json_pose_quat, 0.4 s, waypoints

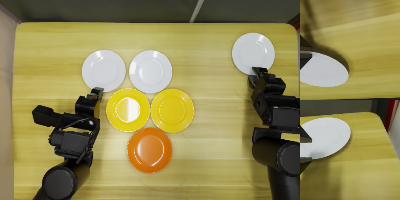R 409 -339 40, 64 -5 -76, -76 6 -64, 25. L 347 165 30, 63 -12 -77, 76 -13 64, 5. Camera 295 4 703, 4 -1 -100, 1 -100 1
{"right": {"position": [0.409, -0.339, 0.040], "rotation": [0.233, -0.638, 0.690, -0.252], "gripper": 0.025}, "left": {"position": [0.347, 0.165, 0.030], "rotation": [0.263, 0.721, 0.603, 0.218], "gripper": 0.005}}

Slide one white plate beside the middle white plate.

{"right": {"position": [0.409, -0.341, 0.026], "rotation": [0.238, -0.641, 0.685, -0.251], "gripper": 0.026}, "left": {"position": [0.345, 0.159, 0.025], "rotation": [0.262, 0.721, 0.603, 0.218], "gripper": 0.000}}
